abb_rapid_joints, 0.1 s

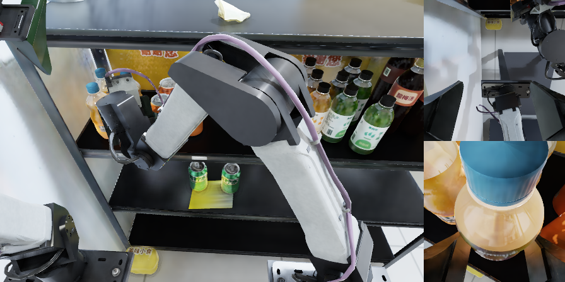R joints 61 127 68 40 34 10, 349 207 353, 87 41 -26, 43 -90 1, 61. L joints 18 70 100 -93 8 16, 190 278 608, 46 0 -89, 1 -100 0, 87. Camera -139 -32 790, 71 4 -71, 6 -100 0
T_ROB_R: MoveAbsJ [60.8,126.6,68.2,39.9,34.2,9.8], vmax, fine, tool0;
T_ROB_R: g_MoveTo 61.0;
T_ROB_L: MoveAbsJ [18.0,70.5,99.9,-92.7,8.2,15.7], vmax, fine, tool0;
T_ROB_L: g_MoveTo 87.0;

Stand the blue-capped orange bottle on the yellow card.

T_ROB_R: MoveAbsJ [61.8,122.0,66.4,37.0,35.2,10.2], vmax, fine, tool0;
T_ROB_R: g_MoveTo 19.8;
